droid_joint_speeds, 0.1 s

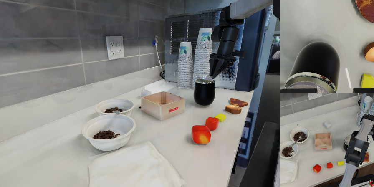R joints -40 119 109 -81 -12 58, 332 -185 137, 12 17 -98, -98 15 -10, 8. Camera 103 481 280, 66 -68 -31, -72 -69 -4

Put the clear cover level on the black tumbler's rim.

[0.00, -0.01, 0.01, 0.00, -0.01, 0.00, 1.00]
